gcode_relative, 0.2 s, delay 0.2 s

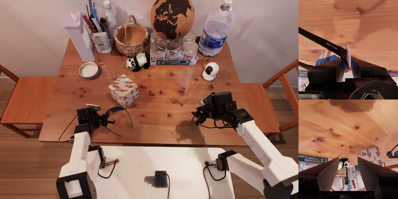R 228 -163 164, 42 50 -76, -69 72 10, 35. L 223 300 65, 62 -17 -77, 14 98 -10, 8. Camera -138 40 942, 48 3 -88, 4 -100 -1

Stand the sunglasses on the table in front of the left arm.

T1 G91 G1 X0.0 Y-3.9 Z0.2 A0.0 B0.0 C0.0 S34.9
T2 G91 G1 X-4.3 Y24.3 Z-12.3 A0.3 B0.2 C4.3 S0.1
